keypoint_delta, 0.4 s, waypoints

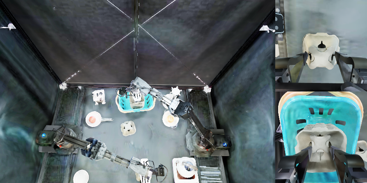R 18 1102 500, 2 100 -1, 13 -1 -99, 40. L 60 1209 18, 0 100 0, -6 0 100, 60. Camera 1254, 2 90 44, 100 -2 0

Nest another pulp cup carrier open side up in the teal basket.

R509470489485497494479503530 L502501502501500460497500538
